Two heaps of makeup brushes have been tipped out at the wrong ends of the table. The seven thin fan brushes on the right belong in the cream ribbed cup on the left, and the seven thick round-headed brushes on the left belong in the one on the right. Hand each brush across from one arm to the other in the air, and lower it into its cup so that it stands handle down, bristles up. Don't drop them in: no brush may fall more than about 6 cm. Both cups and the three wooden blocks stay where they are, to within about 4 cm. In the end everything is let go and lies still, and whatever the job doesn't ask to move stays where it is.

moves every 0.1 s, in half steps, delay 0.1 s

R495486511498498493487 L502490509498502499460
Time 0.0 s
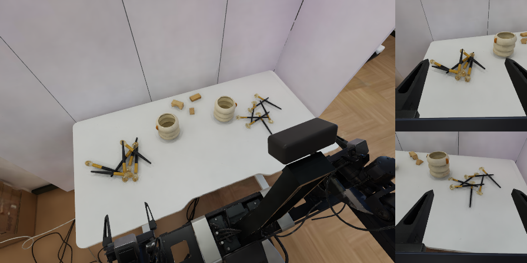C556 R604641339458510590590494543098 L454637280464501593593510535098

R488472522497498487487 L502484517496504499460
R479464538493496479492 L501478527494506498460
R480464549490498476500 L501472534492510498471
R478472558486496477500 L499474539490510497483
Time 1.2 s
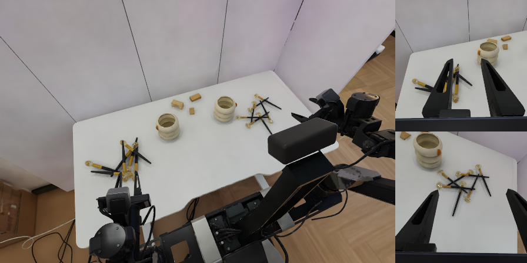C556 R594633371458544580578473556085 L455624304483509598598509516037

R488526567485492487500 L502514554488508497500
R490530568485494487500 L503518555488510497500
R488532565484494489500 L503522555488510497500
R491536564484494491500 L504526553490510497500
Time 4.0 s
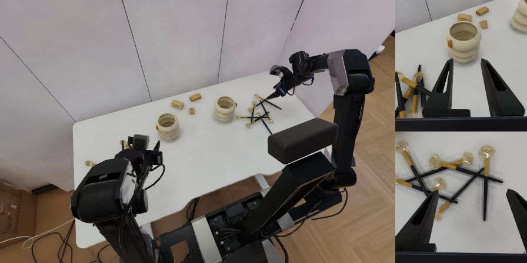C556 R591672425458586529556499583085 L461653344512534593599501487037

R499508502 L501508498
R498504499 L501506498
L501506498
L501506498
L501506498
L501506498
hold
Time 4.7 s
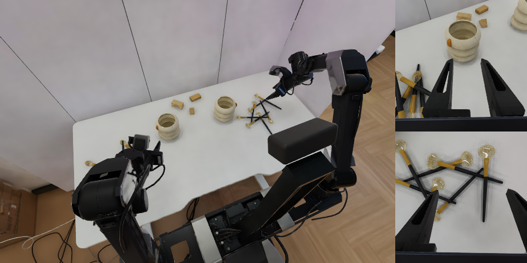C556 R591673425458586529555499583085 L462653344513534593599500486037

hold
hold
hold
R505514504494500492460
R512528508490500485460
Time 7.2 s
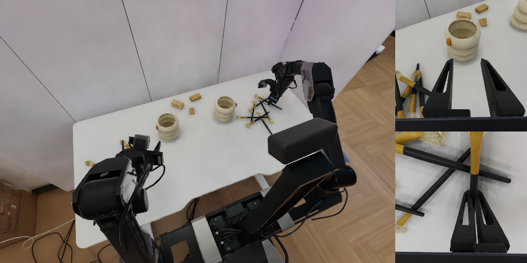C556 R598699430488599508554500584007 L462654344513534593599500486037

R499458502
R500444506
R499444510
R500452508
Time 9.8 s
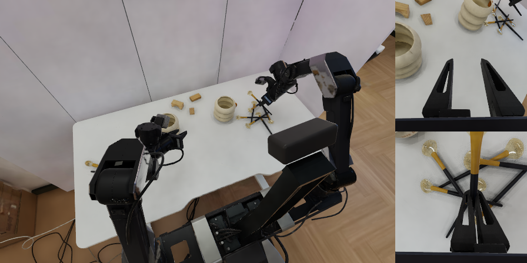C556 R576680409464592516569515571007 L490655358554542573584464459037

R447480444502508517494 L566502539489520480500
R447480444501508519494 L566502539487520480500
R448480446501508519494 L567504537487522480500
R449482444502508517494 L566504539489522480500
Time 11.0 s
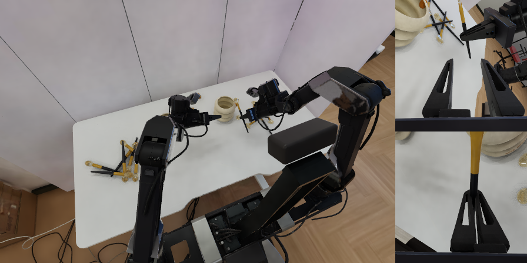C556 R548669383440575529574538555007 L524658376590527535542426448037

R473490470502504509494 L538494521496512491500
R478492475502504507494 L531502515494510492500
R488498484 L516502509497504495500
R492498485 L514500508499504496500
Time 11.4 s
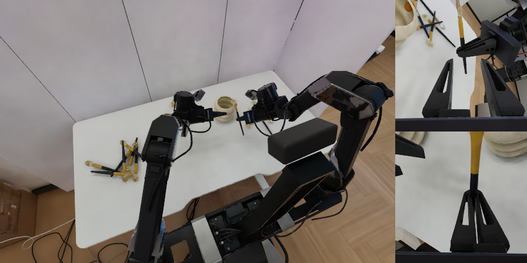C556 R544668379437571531573542554007 L530658379593523528535423447037

R492498490499502502494 L514498508499504496500
R489496489 L518498509497504495500
R489496487501502502494 L519500507497506495500
R489496487501502504494 L517498507497506495500
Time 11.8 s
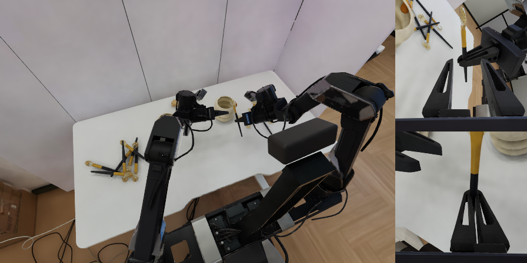C556 R542667377436570532574543552007 L532657381595520525530421447037

R489496487 L516498509497504495500
R494500492501502502494 L513498506
R497500495 L508500502
R501502496 L504498501
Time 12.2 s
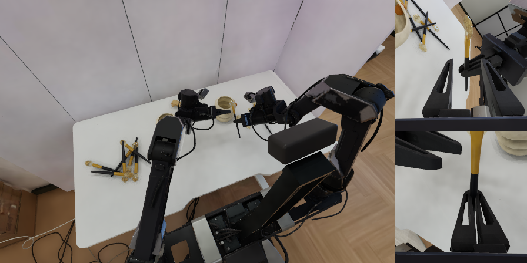C556 R540667376435568534573544552007 L534658382596519523528419448037

L502494501
L502496501
L502496501
L502496501
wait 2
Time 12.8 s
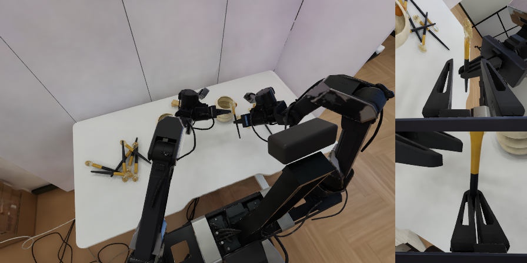C556 R541667375435568534573544552007 L534658382596518523528419448037

hold
L517502505498502501487
L535506508498502501487
L545508510498502501493
L545514508
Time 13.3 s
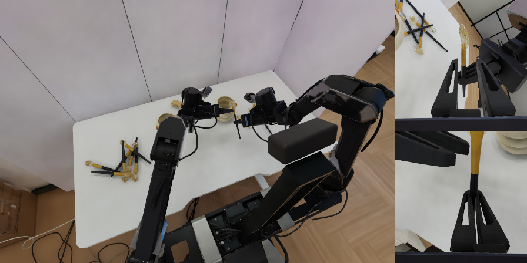C556 R540667375435568534573544552007 L540657383596519521527419448025

L525510507500500500476
L507506504500500500476
L499504502500500500489
L498500501500500500494
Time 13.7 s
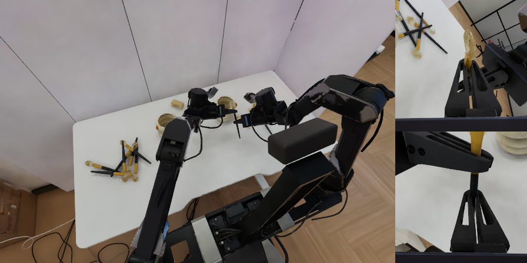C556 R541667375435568534574544551007 L543659384596519521527419449007

L498500501500500500494
L498500501500500500494
R500500500500500500514
R500500500500500500514
R500500500500500500511
hold
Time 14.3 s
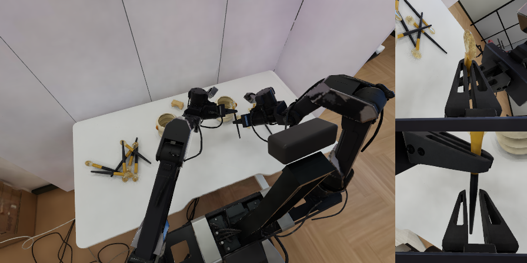C556 R541667375435568534574544551019 L543659384596519521527419449007

hold
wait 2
R512484493 L496500499
R527470487 L492498498
R535468495498506499500 L476496497505494505494
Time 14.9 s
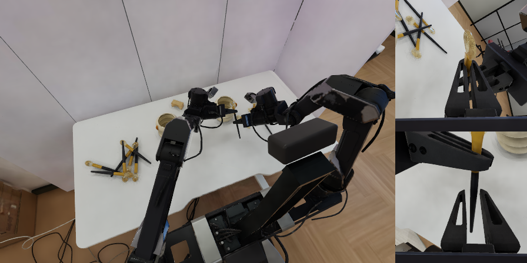C556 R542664374435568533573544552020 L543659383596519520527418449007

R539478509497512497500 L459490499508488510494
R543498533495524495500 L438480499510482515494
R544510550494536492500 L430476499514480518494
R544514558494538492500 L426478496513478520494
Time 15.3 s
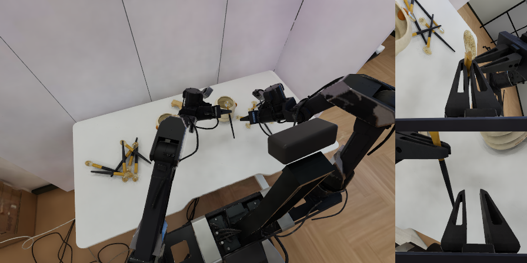C556 R550662378443571540581543539020 L533657383592526531539426445007

R541520555492536492500 L427480494511480520494
R542520557492538492500 L427480492511480520494
R542520557492538492500 L424480496514478518494
R542520557492536492500 L425480494514478518494
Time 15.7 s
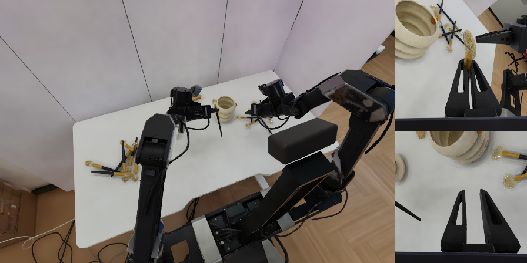C556 R558666389458576549590540514020 L520653382582534546556438446007

R542520557492536490500 L427482494513480520494
R542520557492538490500 L427480494513480520494
R541520555492536492500 L427480494514480518494
R543520555492536492500 L427480494514480518494
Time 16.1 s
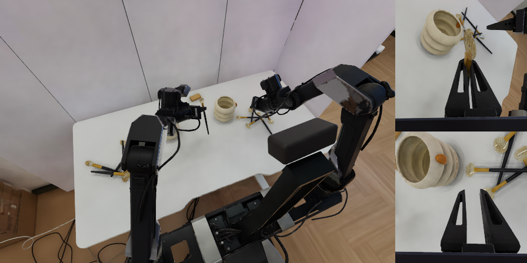C556 R566670399476581553593535489020 L506650381570540559571452449007

R542520557492538492500 L427482494513478520494
R542520557492538492500 L425480494515478521494
R542520557492536492500 L427478492516480519494
R542520557492536492500 L425480494516480519494
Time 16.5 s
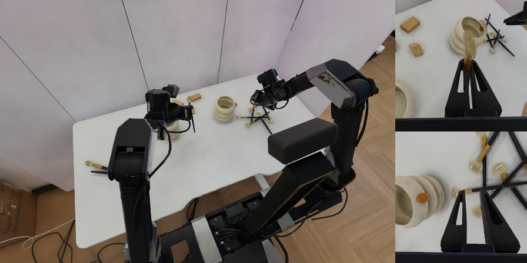C556 R574673410494585552589528464020 L492647381555542572583467455007

R542518557492536490500 L425482494513478520494
R543518555492536490500 L425484500513478520494
R541518555494536492500 L432484504516480519494
R527514537497522495500 L455490504511486513494
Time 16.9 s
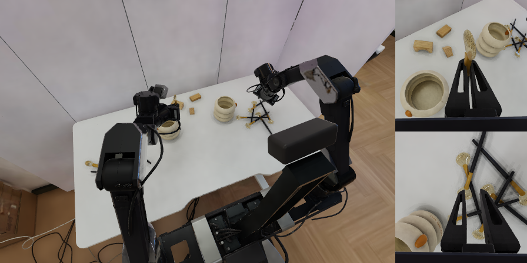C556 R581677420512588547578521441020 L479643381539540583592484465007

R523512531497518495500 L466496511508488510494
R524510527495520495500 L467498522507488512494
R524510532495520495500 L466498524508488510494
R522510525495516496500 L471500521508490508494
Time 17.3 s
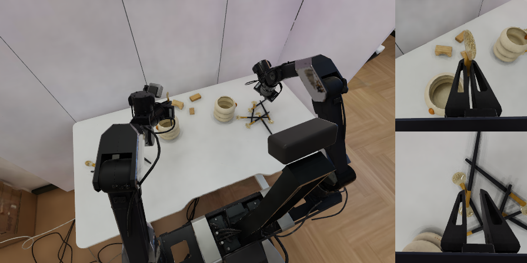C556 R585678425520588542571517431020 L473642384530538588595492471007

R514506516499510498500 L482502512505494505494
R513504514501508498500 L489502511503494505494
R511504511499508498500 L490500514503494505494
R515506513499510498500 L491502516503496505494
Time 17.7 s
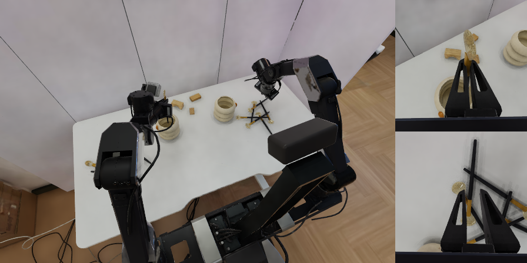C556 R587679428523589540567516427020 L470642386525537590597496475007

R515506513499510498500 L491502516503496505494
R515506513497510497500 L491504516503494505494
R513504514497510497500 L491502516503494505494
R510504509 L495502509
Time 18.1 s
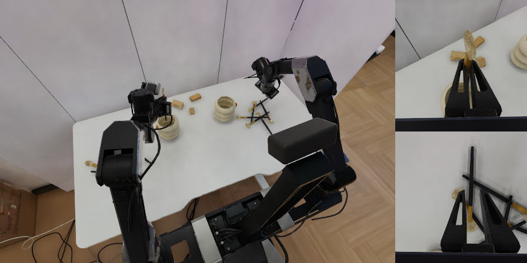C556 R589680430527589537563513423020 L468642389521536591598499478007

R507502504
R506500502
R506500502
R506500502
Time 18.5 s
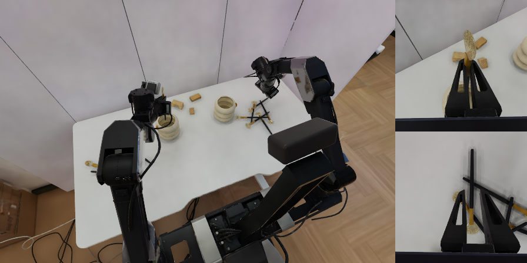C556 R589680430527589537562513423020 L468642389520536591598500478007

R506502500
R504502501
hold
hold
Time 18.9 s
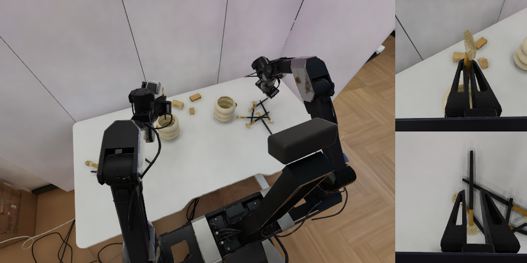C556 R589680431528589537562513422020 L468642390520535591598500478007

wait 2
R505512504493498509500 L500520500498500499494
R508526508487496517500 L500542500494500500494
R517540513481496524500 L499568498489500501494
R519548516478496527500 L499580496487500503494
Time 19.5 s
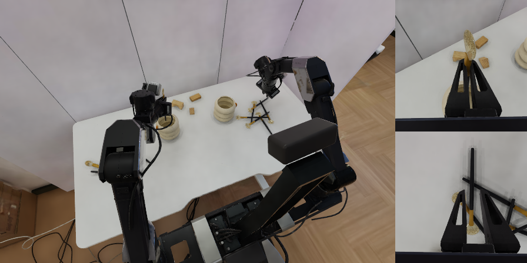C556 R590684432517594530562513423020 L468648390520537591598500478007

R517548515484498519500 L501580496487500503494
R512546516491500510500 L501578498487500503494
R502542509495498505500 L501568498489500501494
R498538508 L499562498489500501494
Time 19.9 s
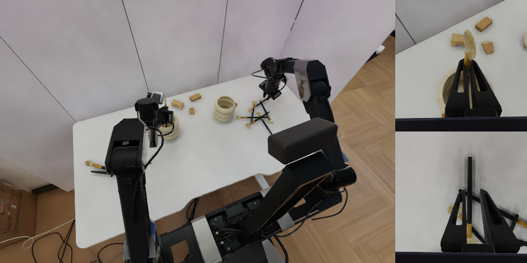C556 R593693434509597522562512422020 L468662390519545587598500478007

R500536508 L499552498491500502494
R501534511 L501544498493500502494
R500522506501500502480 L501524498
R498510501501500502480 L501510498
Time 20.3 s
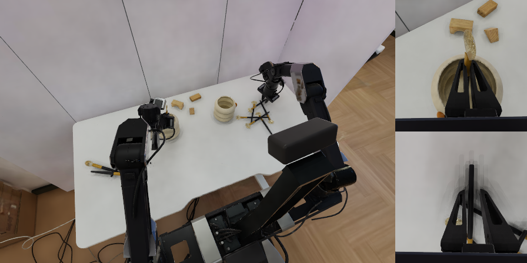C556 R593699436509597523562513422009 L468671389519549585598500478007

R497506497499498502492 L500500500498500499516
R497504497498498501495 L500498500500500500516
R497504497498500501495 L500498500500500500512
R499506498498500501495
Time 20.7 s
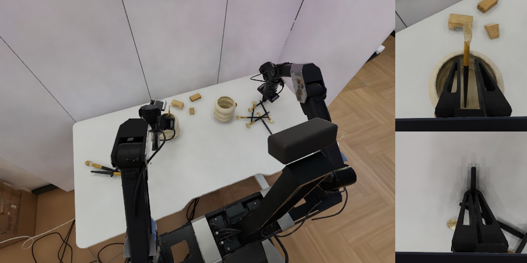C556 R593699436508597523562513422005 L468671389519550585598500478021

R499506498
R499504498
hold
R499490498 L496490491
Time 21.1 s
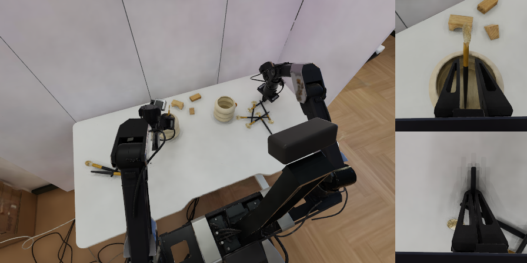C556 R593699436508597523562514422005 L468671389519550585598500478021

R499478498 L495480482
R500458500 L492466469
R498442506 L490460462
R497440510506500500495 L487462465
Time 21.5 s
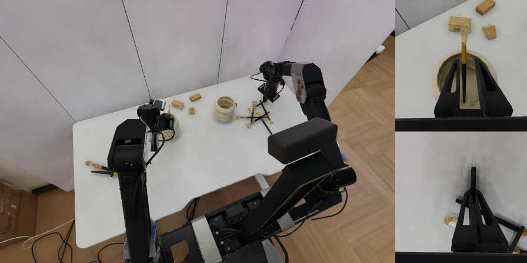C556 R593695434508598520562510422005 L468666385518549585598501478021

R497444510506500500495 L489468472
R498464506 L494486484
R500478506 L496498493
R501486504 L497502497
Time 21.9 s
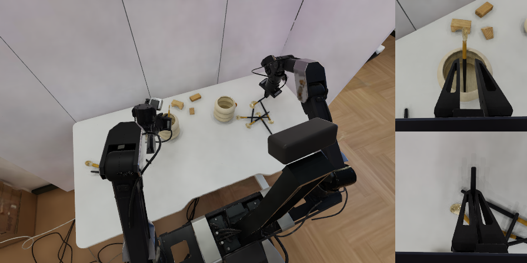C556 R593690435508597521562512422005 L467661382518548586598501478021

R499488504 L497504497
R499488504 L499504498
R499488504 L499504498
R501490502
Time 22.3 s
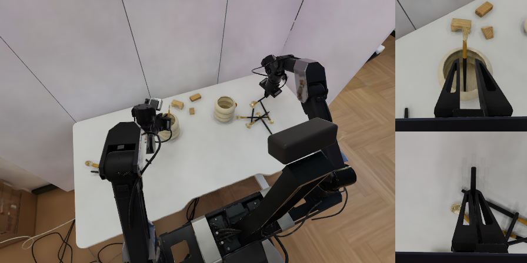C556 R593689435508597521562512422005 L466661381518549585598501478021

R501492502
hold
hold
hold
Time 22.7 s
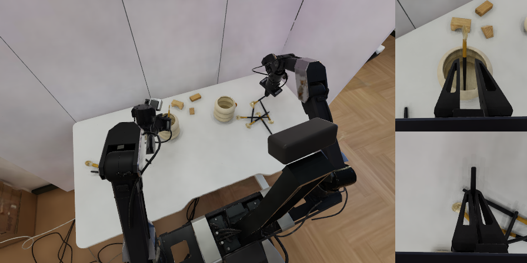C556 R593688436508597522562513422005 L466661381518549585598501478021

R488496484496506505495 L513498497500500494515
R475492470493512510495 L524496494499500487515
R458484455489516516495 L540494490500502484508
R450480447487518517495 L555492488501504482500
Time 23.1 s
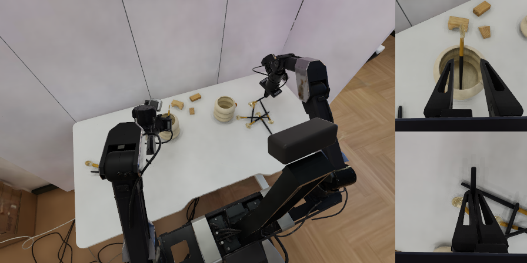C556 R590687431504598518554513417005 L469662380521549585598494479035

R450478442485518517495 L560490487500504479500
R450478442485520517495 L560488487500502477500
R451480443485520517495 L560488487502502478500
R452480441483520516495 L561490488501504480500
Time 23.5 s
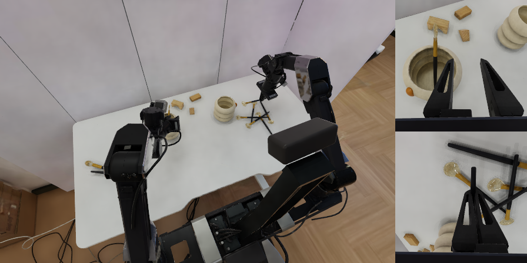C556 R580683421494599508538510408005 L480660378529544585595478479035

R452480441484520514495 L561492490500504479500
R451478443486518515496 L560490492500504477500
R450478441484518514495 L560490492500504477500
R451478443484520514495 L560490494500502477500
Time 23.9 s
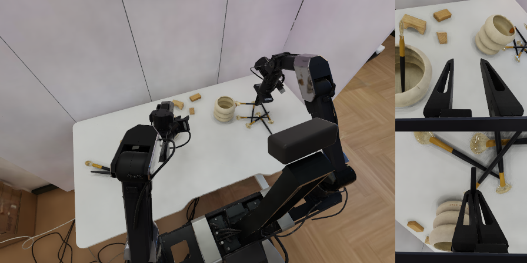C556 R571679410484599499523503403005 L491657376537539584590463477035

R451480443483520516495 L562492494500502477500
R452480441483520516495 L561496496498504477500
R451478443484520514495 L559496498499502475500
R452478441482518514495 L558494500501502475500
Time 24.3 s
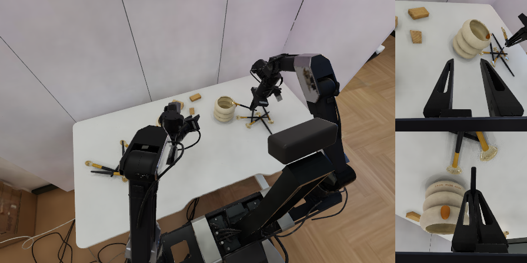C556 R562676399473596490507492401005 L502656376545532583581447476035

R452480441482518514495 L560494502500502477500
R453480444482518514496 L560496502498502477500
R451480443482518514496 L559492506501502475500
R455480446482518514495 L556490507503502476500
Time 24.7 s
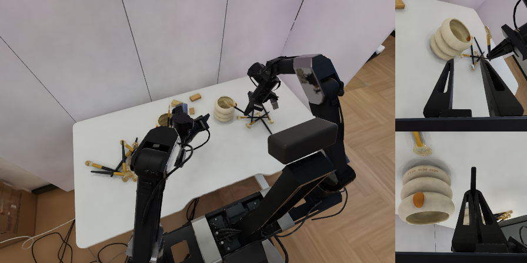C556 R553672388462591483493479403005 L512654376551524582570433476035

R471486463490510508495 L538496506502502486500
R477488469492508506495 L531498507501502488500
R476488468490510508495 L529492506500500485500
R474488468490508508495 L531492507499500487500
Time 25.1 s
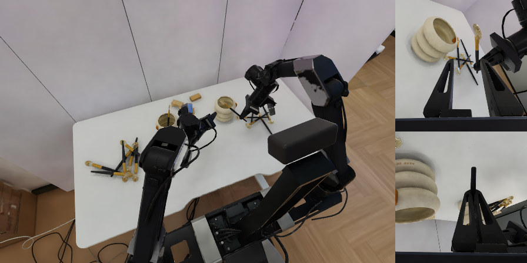C556 R547669382456587479486471405005 L519653377554518582562426476035

R476490473492506506496 L528494504501500490500
R486494484495504505495 L517496505502500494500
R490496485495504503496 L514498502501500496500
R489496487495504503495 L513496504502500494500
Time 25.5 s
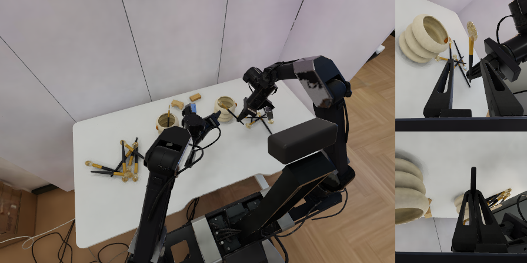C556 R545668378453585478482466408005 L522653378555516582559423476035

R488494484495502505495 L516496502502500494500
R488492484495504505496 L513498504500500494500
R487494486495504503495 L513498504
R488494484496502505496 L513496504501500496500
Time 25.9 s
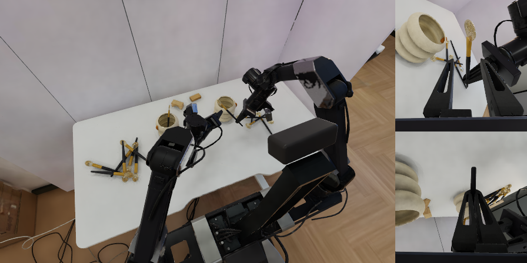C556 R543667376451584476480463409005 L524653378556514582556421476035

R491496489 L512496501
R496496493 L506498500
R497496497 L504496501
R497498497 L504496501
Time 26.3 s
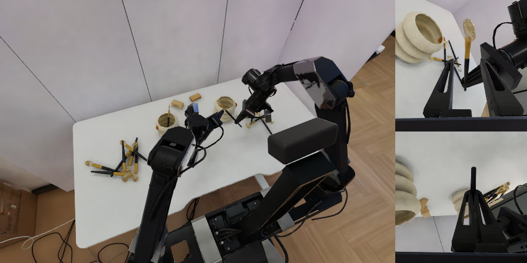C556 R542667375449583476481462410005 L525652378556513582555420475035

R497498497 L504496501
R497498497 L504496501
R499498498
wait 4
L509504513501498498488
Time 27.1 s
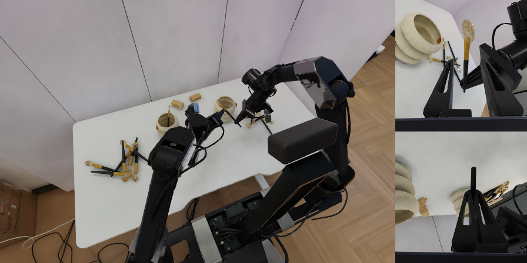C556 R542667375449582476481462410005 L525652378556513582555420475035

L520506526502498499488
L528512533500500500493
L528514535
L515506521500500500476
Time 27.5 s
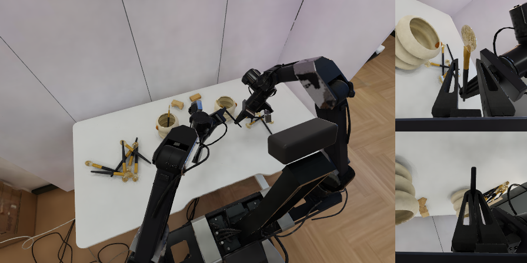C556 R542667375449582476481462410005 L530653384556512582554420475024

L504502507502500501476
L500502500500500500489
L500504500500500500494
L500502500500500500494
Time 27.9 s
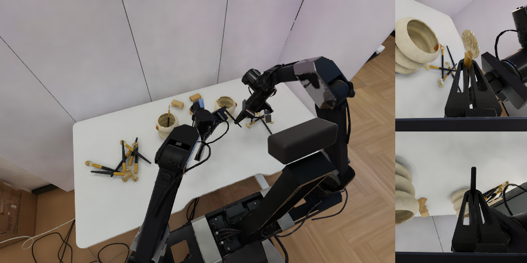C556 R542667375449582476481462410005 L530653385555512583554420475007

L501502498500500500494
R500500500500500500514
R500500500500502500514
R500500500500502500510
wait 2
